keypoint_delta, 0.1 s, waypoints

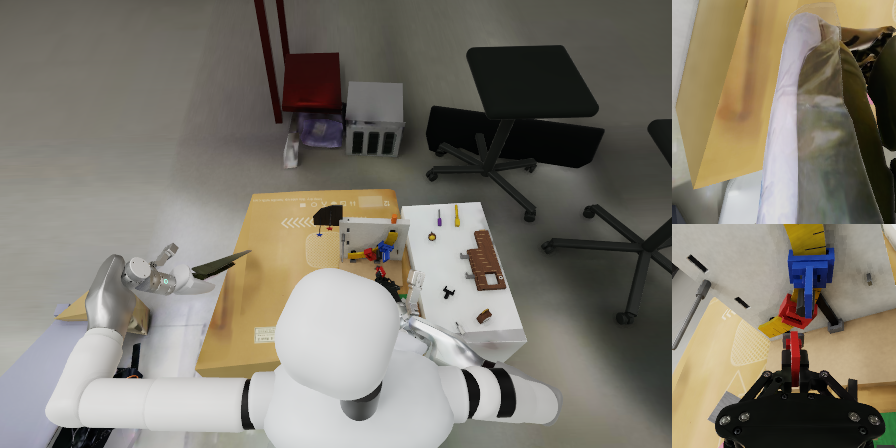R 124 1167 601, -28 26 92, 83 56 9, 6. L -406 1137 527, 47 86 21, 83 -51 23, 70. Camera 1250, -1 83 56, 100 1 0

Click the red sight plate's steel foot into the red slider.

R477511504520485510508482507 L499500500501500501501500500
